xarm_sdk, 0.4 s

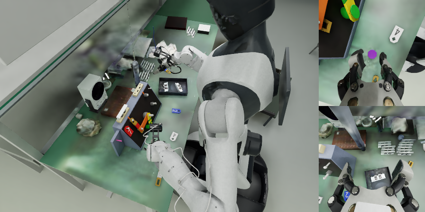R 463 -228 207, 81 16 -56, 17 -98 -3, 120. L 239 215 65, 25 -52 -82, -90 -44 1, 44. Camera 48 628 995, 26 -56 -79, -91 -41 0
right.set_servo_cartesian([463.3, -228.2, 207.3, -176.5, -55.6, 6.9])
right.set_gripper_position(850)
left.set_servo_cartesian([238.7, 214.9, 64.6, 179.4, -35.4, -63.8])
left.set_gripper_position(309)

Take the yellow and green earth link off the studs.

left.set_servo_cartesian([251.0, 191.2, 107.8, 192.1, -39.6, -62.0])
left.set_gripper_position(310)
